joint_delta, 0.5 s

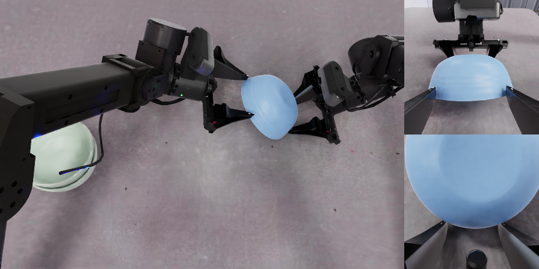R joints 2 142 112 -60 -50 -95, 461 -159 11, -6 76 -65, 100 8 0, 61. L joints -25 131 93 -1 53 35, 452 -54 93, 9 -92 -39, -100 -9 -1, 84. Camera 79 4 604, 49 3 -87, 5 -100 0

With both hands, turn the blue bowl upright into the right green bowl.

R487516520449477454499 L454520584451460463498
